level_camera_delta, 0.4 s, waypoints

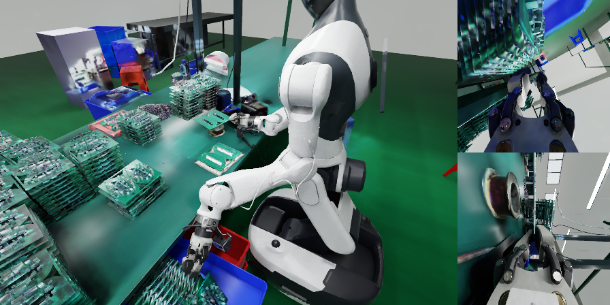R 8 619 1112, -95 1 31, -1 -100 -1, 4. L -114 713 300, -27 61 -74, 64 -46 -61, 11. Camera 703, 0 62 79, 100 0 0

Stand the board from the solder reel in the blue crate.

R495445501472495488496 L441452514473538520499
